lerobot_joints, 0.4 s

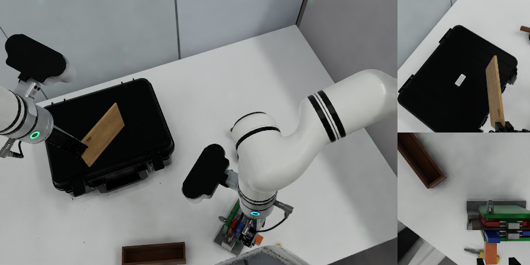R joints 64 83 -161 -100 -106 -70 225, 210 -151 135, -11 -9 -99, 63 -78 0, 35. L joints -66 -81 122 68 -77 -76 9, 441 115 255, 17 -22 -96, -79 -61 0, 5. Camera 90 12 841, 45 -17 -88, -35 -94 0
{"right_j1.pos": 63.9, "right_j2.pos": 82.6, "right_j3.pos": -160.7, "right_j4.pos": -100.0, "right_j5.pos": -105.7, "right_j6.pos": -69.9, "right_j7.pos": 224.9, "right_grip.pos": 56, "left_j1.pos": -66.0, "left_j2.pos": -81.0, "left_j3.pos": 121.6, "left_j4.pos": 68.5, "left_j5.pos": -77.4, "left_j6.pos": -76.3, "left_j7.pos": 9.1, "left_grip.pos": 8}

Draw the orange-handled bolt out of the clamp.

{"right_j1.pos": 63.1, "right_j2.pos": 83.6, "right_j3.pos": -161.3, "right_j4.pos": -98.8, "right_j5.pos": -107.1, "right_j6.pos": -69.1, "right_j7.pos": 224.7, "right_grip.pos": 58, "left_j1.pos": -66.0, "left_j2.pos": -81.0, "left_j3.pos": 121.6, "left_j4.pos": 68.5, "left_j5.pos": -77.4, "left_j6.pos": -76.3, "left_j7.pos": 9.1, "left_grip.pos": 0}
